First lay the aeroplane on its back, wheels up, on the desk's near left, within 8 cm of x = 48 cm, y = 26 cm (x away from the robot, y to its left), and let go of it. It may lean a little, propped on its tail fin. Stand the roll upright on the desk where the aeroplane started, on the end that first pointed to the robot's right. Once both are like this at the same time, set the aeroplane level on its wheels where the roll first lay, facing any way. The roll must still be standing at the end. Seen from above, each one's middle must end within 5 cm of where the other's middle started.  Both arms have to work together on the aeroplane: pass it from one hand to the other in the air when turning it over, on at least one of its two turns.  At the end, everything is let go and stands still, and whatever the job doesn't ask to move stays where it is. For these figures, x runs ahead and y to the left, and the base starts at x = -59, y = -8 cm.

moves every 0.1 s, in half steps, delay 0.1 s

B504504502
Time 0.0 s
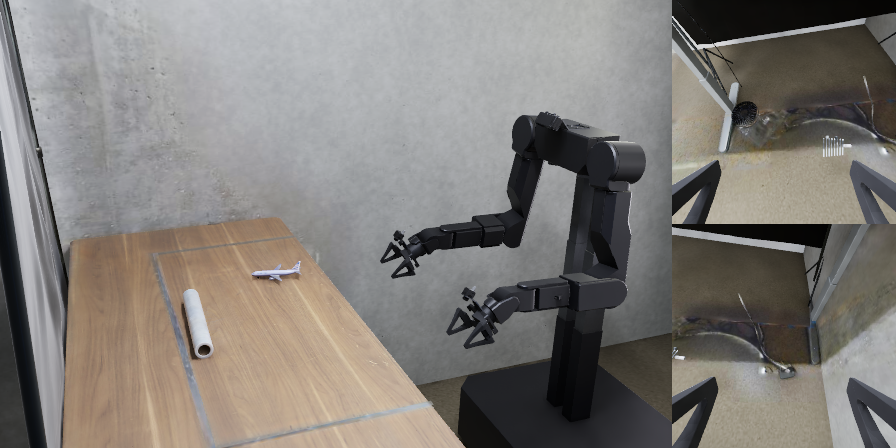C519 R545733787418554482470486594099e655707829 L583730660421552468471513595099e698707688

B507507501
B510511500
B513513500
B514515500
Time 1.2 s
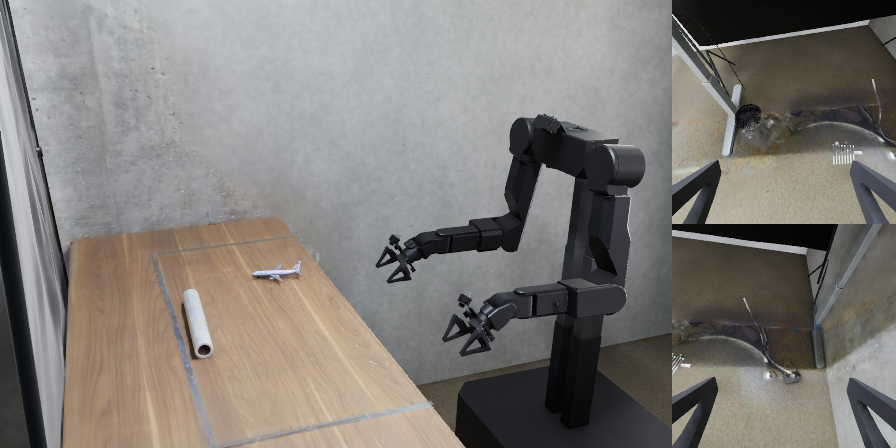C519 R540733777418554482470486594099e650707819 L578730650421552468471513595099e693707678

B514515500
B514515500
B514515500
B515515500
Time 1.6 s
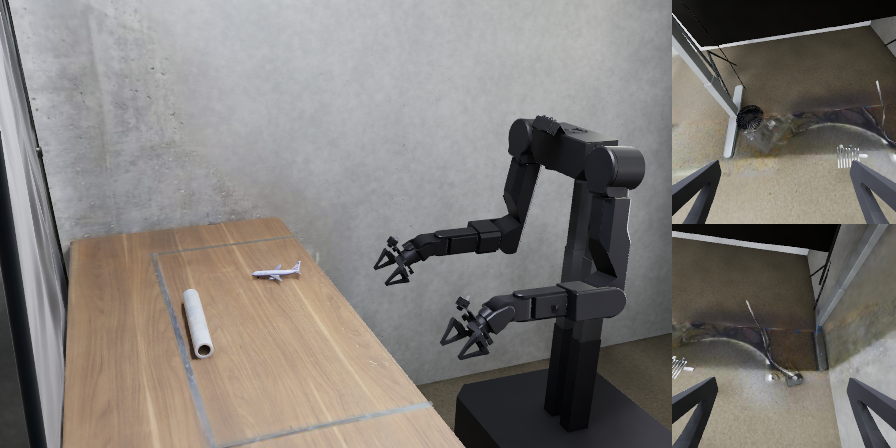C519 R538733773418554482470486594099e648707814 L576730646421552468471513595099e691707673

B515514500
B515514500
B514514500
B514515500
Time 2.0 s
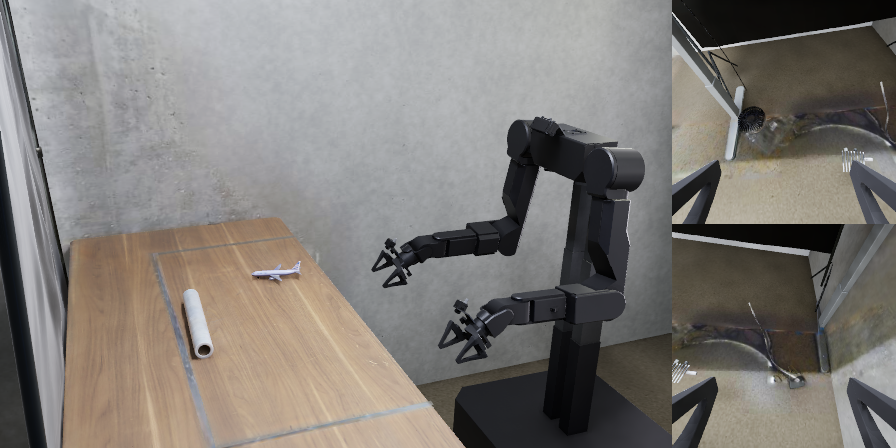C519 R536733768418554482470486594099e646707810 L574730641421552468471513595099e689707669

B514515500
B514515500
B514515500
B514515500
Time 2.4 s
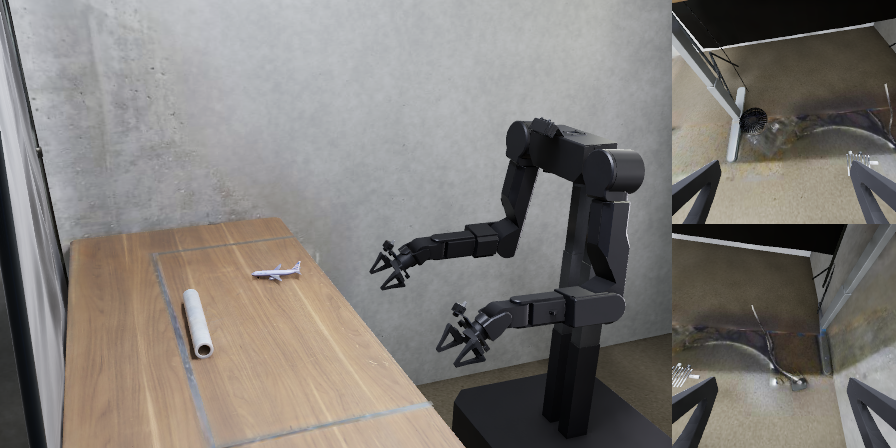C519 R534733764418554482470486594099e644707805 L572730637421552468471513595099e687707665

B514515500
B515515500
B515515500
B515515500
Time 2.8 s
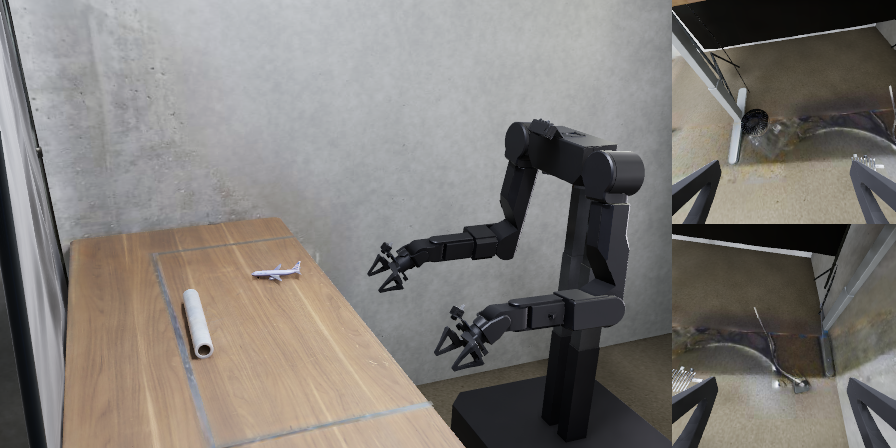C519 R532733760418554482470486594099e642707801 L570730633421552468471513595099e685707660

B515515500
B514515500
B514515500
B514515500
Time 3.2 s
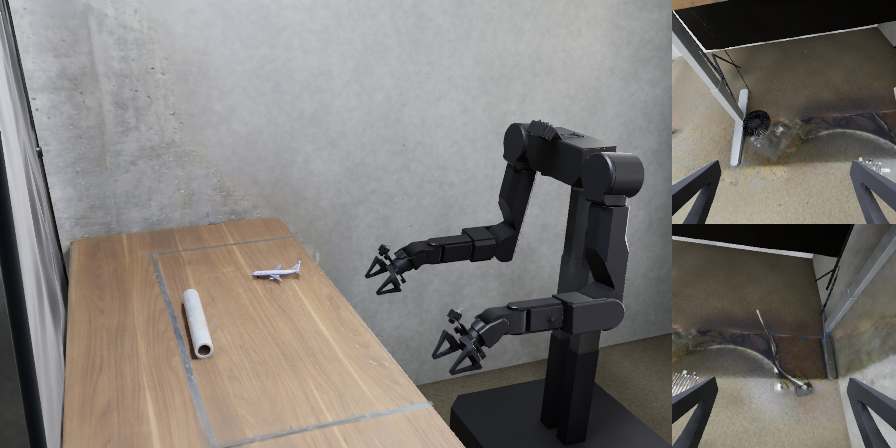C519 R530733755418554482470486594099e640707797 L568730628421552468471513595099e683707656

B514515500
B514515500
B514515500
B514515500
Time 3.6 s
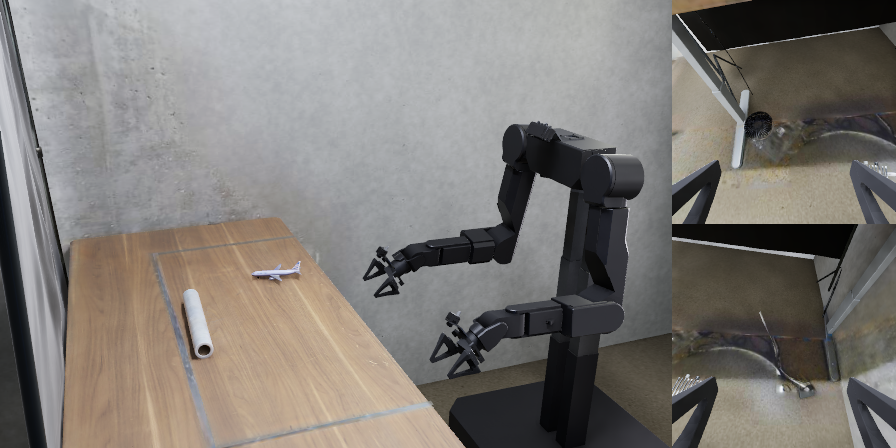C519 R528733751418554482470486594099e638707792 L566730624421552468471513595099e681707651

B515514500
B515514500
B511511500
B508508500
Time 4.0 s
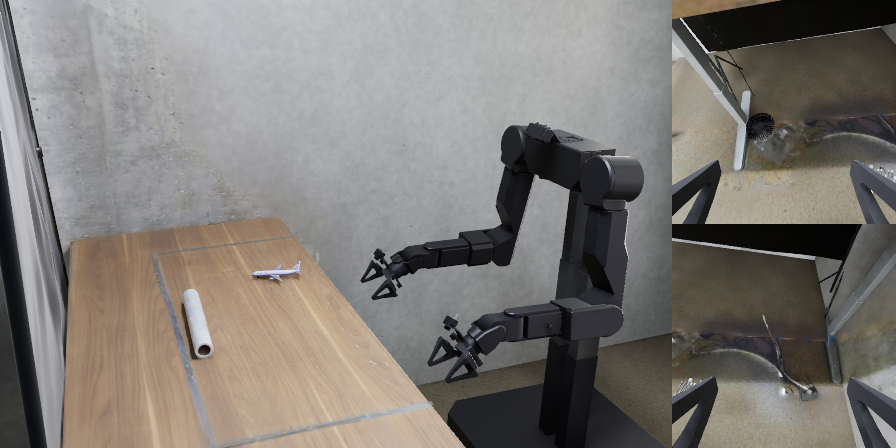C519 R526733746418554482470486594099e636707788 L564730619421552468471513595099e679707647

B504504500
hold
hold
hold
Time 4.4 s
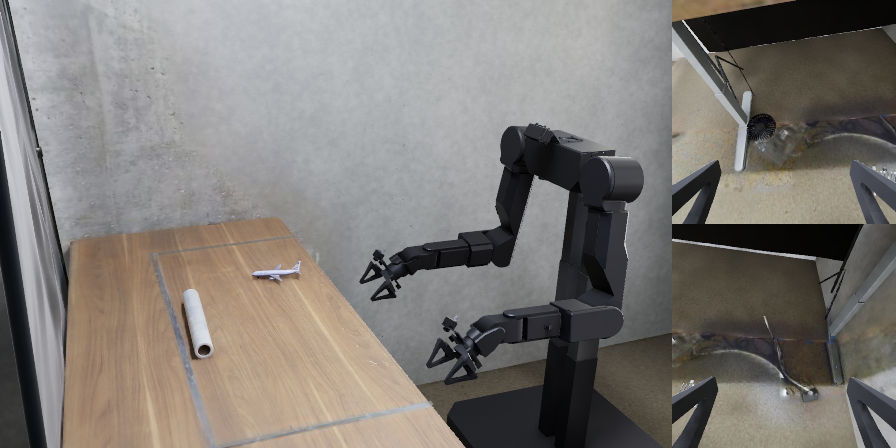C519 R525733745418554482470486594099e635707786 L563730618421552468471513595099e678707645

R501498504 L501494504503502499500
R502496507501502498500 L501490509506506500500
R501488517500502494500 L502470520513512500500
R501480523499504491500 L507458519515516498500
R497464543500506494500 L508440515519520500500
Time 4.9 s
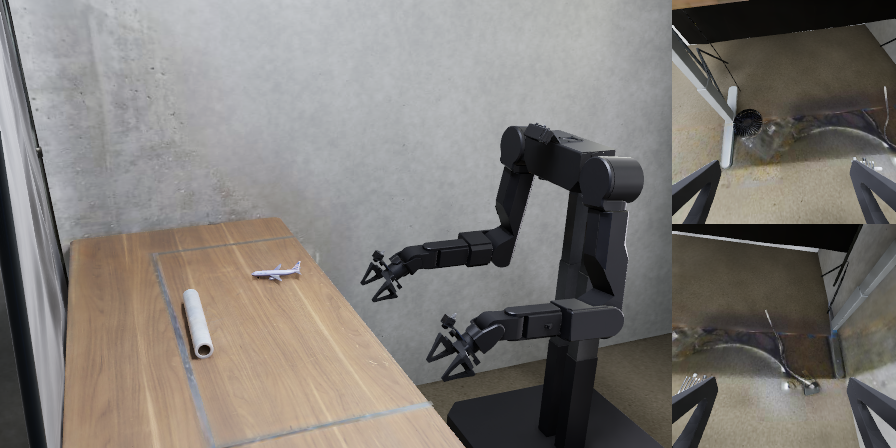C519 R526734745421559483470487594099e635707787 L563728623420556479478505597099e678707645

R498458552499508491500 L511436518521522498500
R499452563500510487500 L511432520521522500500
R499448565500510487500 L508430521523522501500
R499444565500508487500 L506430521521522498500
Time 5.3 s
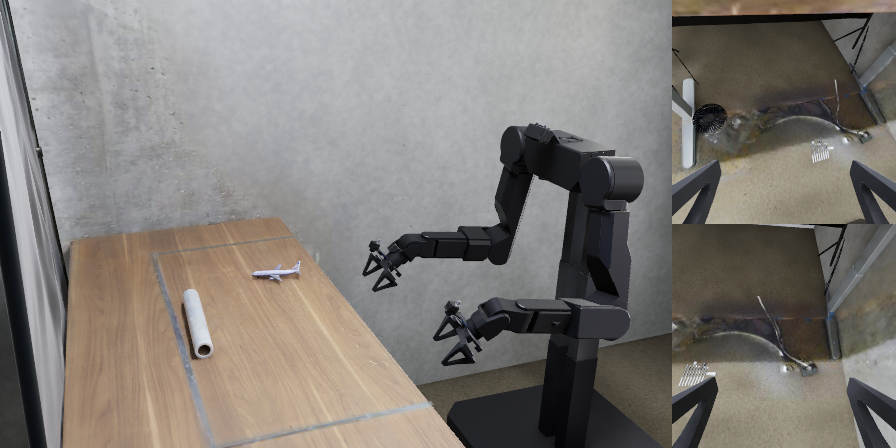C519 R528729755428568487474491596099e635706791 L566720631421561505495485599099e680705640

R498444566500510487500 L502426520521522500500
R492438567500510487500 L502428521521522500500
R491436562499510489500 L504432520521522500500
R489434563501510490500 L504432522523522501500
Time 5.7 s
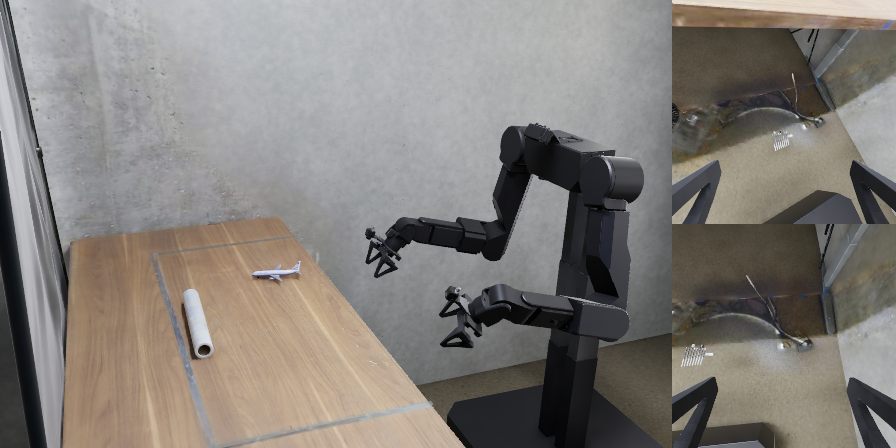C519 R530723767438578491479494598099e633704796 L568708639427560531512466593099e677704636

R495438563500510487500 L504434522523522499500
R492438565500510487500 L503434524523522499500
R492438565499510489500 L503434524521522498500e482470444
R492440565499510489500 L505436525521522498500e487464433
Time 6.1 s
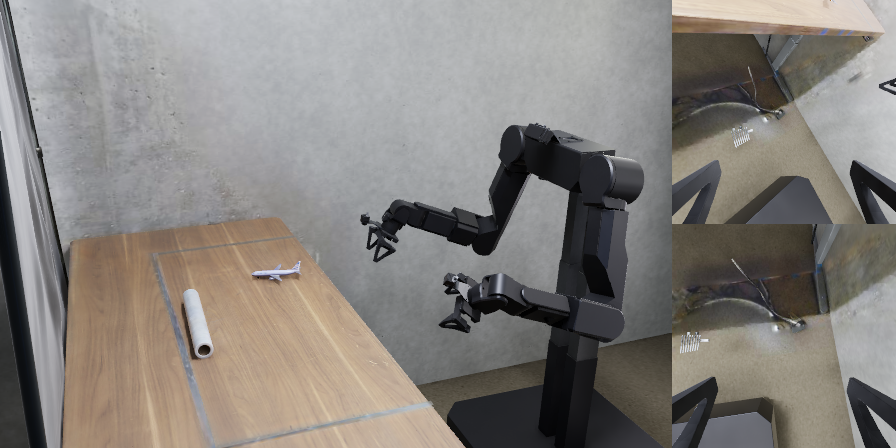C519 R532715779449586495484497599099e628700803 L570697647436552556526446580099e673702632

R495442563500510487500e464456562 L510444528516526497500
R494442565500512485500e459412619 L507442538521524498500
R496444568505508485500 L505440544526526498500e475472461
R499448569509504484500 L505440545528526498500e474466454
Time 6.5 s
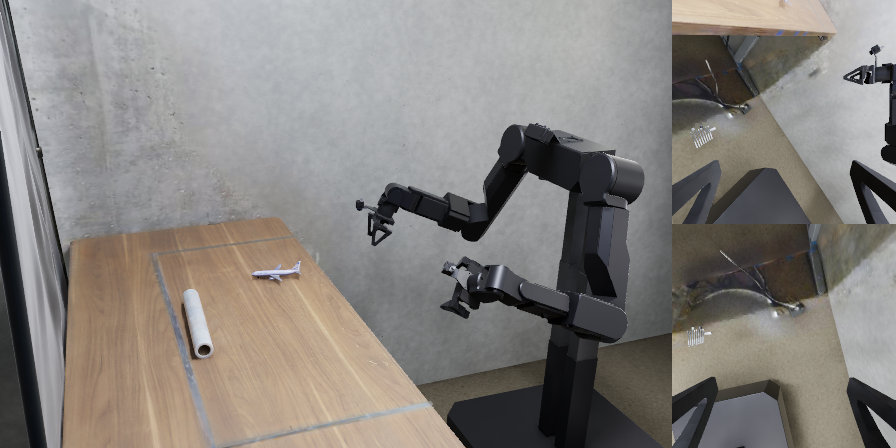C519 R532705791460592495493502600099e622689817 L573685653448541575536432563099e670697624

R502454561505506483500e465364606 L509452532518526495500
R502456561506506481500e469366587 L507446531522524496500
R499452571508508482500 L503446539524524497500e466474475
R499456569503510482500 L501446542528526496500e465470470
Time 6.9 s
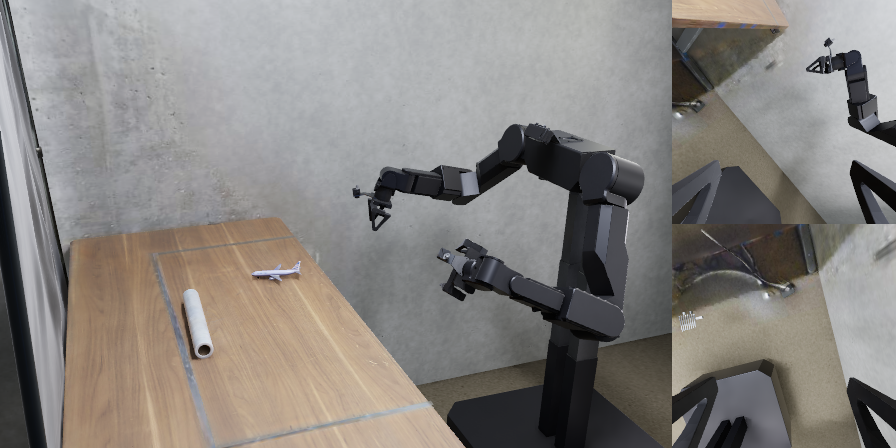C519 R534696803473596498497502600099e616663838 L575673661464526590545421541099e665693619

R503460566504510480500e484388543 L508458536519526491500
R501464563505510483500e485398533 L505458525521522494500
R495466557507508492500 L502460528520520498500e472478483
R497480537500506492500 L497468529518516497500e474472475
